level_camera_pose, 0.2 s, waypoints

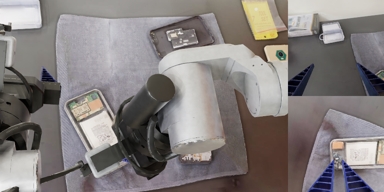R 131 671 147, -15 98 -9, -51 0 86, 20. L -83 608 275, -3 58 81, 100 1 3, 103. Camera 705, 23 90 36, 97 -25 0
R533668287485598491449500586020 L479652319497558581600501503103

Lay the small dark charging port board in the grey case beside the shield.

R533668287485598491449500586009
